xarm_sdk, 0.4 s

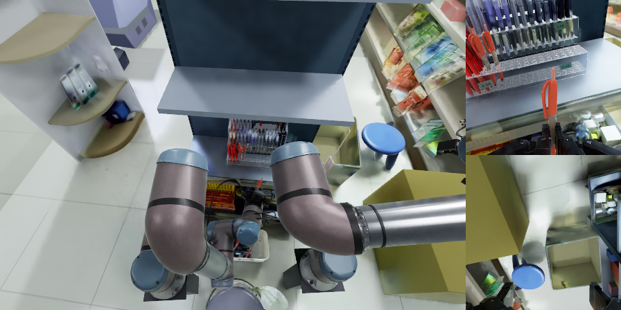R 243 -661 432, 43 -21 -88, 42 91 -1, 87. L 328 -87 53, 78 -22 -59, -36 -92 -14, 8. Camera -102 23 998, 57 -1 -82, -4 -100 -2
right.set_servo_cartesian([243.0, -660.5, 432.1, -179.2, 28.4, 155.8])
right.set_gripper_position(848)
left.set_servo_cartesian([327.5, -86.5, 53.3, -166.7, -52.7, -32.2])
left.set_gripper_position(78)

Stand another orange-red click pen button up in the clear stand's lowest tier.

right.set_servo_cartesian([243.0, -660.5, 432.2, -179.2, 28.4, 155.8])
right.set_gripper_position(849)
left.set_servo_cartesian([336.1, -70.8, 113.4, -179.8, -62.2, -16.6])
left.set_gripper_position(2)
